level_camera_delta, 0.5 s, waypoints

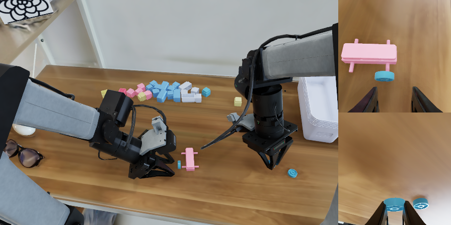R 206 519 320, 19 94 -28, 83 -1 55, 17. L -34 533 326, 76 65 -3, 1 -5 -100, 34. Camera 554, -4 73 69, 100 6 0

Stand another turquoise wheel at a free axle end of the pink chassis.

R466482498529471528495 L475470521503499532510
